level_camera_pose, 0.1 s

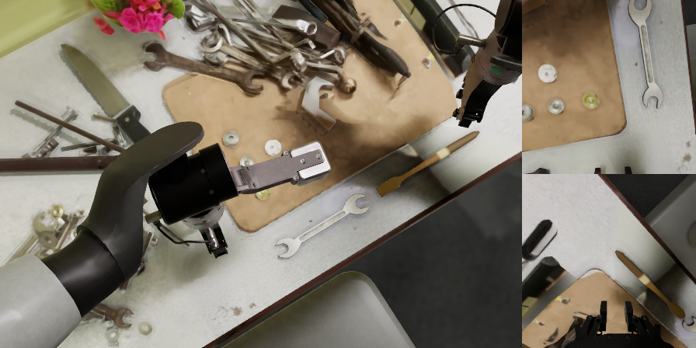R 282 850 320, 0 100 0, -24 0 -97, 22. L -70 889 154, 2 100 0, 37 0 -93, 30. Camera 941, 0 97 25, 100 0 0
R571713330500600500476500403022 L483722289502600500537500407030

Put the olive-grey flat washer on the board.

L477722281502600500532500405030
